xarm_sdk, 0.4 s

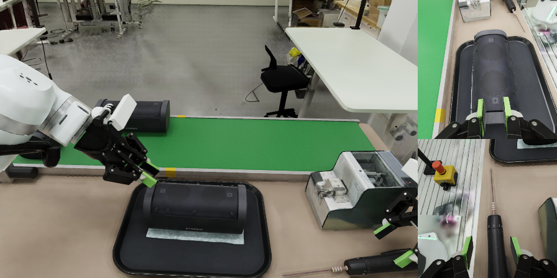R 238 -360 85, -14 61 -78, 99 6 -13, 60. L 372 118 143, -8 -74 -67, -100 9 3, 30. Camera -51 -4 576, 79 -1 -62, 0 -100 1
right.set_servo_cartesian([237.9, -359.8, 84.7, -170.3, -38.1, 87.4])
right.set_gripper_position(583)
left.set_servo_cartesian([372.4, 118.0, 143.4, 177.8, -47.8, -93.3])
left.set_gripper_position(288)

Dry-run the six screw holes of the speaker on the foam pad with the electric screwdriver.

right.set_servo_cartesian([241.2, -370.7, 80.4, -175.0, -40.2, 91.3])
right.set_gripper_position(579)
left.set_servo_cartesian([368.4, 123.4, 143.3, 180.0, -50.4, -94.3])
left.set_gripper_position(293)
